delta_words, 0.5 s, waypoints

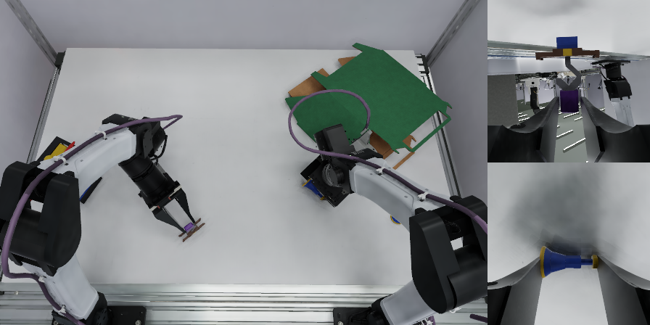R 192 834 314, 9 95 31, 69 17 -71, 61. L -127 759 203, 48 75 -45, 76 -9 64, 20. Camera 860, 0 91 42, 100 0 0

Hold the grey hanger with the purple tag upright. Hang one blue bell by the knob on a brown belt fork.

R right 8 away 2 tipaway 2 cw 2 tipright 3 close 40 L right 3 up 3 near 12 tipnear 4 tipright 1 close 20
